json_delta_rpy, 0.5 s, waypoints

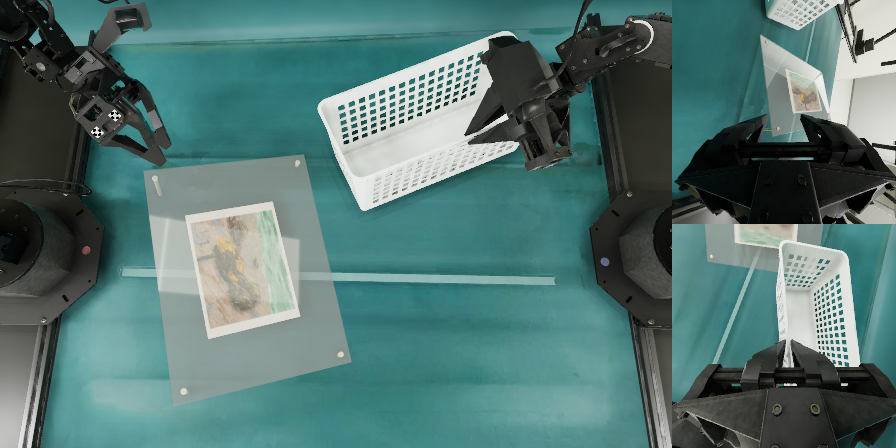R 134 -165 145, -10 55 -83, 94 32 10, 2. L 136 259 114, -47 -61 -64, -68 -22 70, 55. Camera -137 11 692, 27 1 -96, 0 -100 -1

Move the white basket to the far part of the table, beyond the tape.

{"right": {"position": {"x": 14.7, "y": 7.9, "z": -17.4}, "rotation": {"roll": 0.9, "pitch": -1.3, "yaw": -19.1}, "grip": 0.00}, "left": {"position": {"x": 9.5, "y": 2.3, "z": -22.8}, "rotation": {"roll": 13.0, "pitch": 15.3, "yaw": -8.5}, "grip": 0.91}}
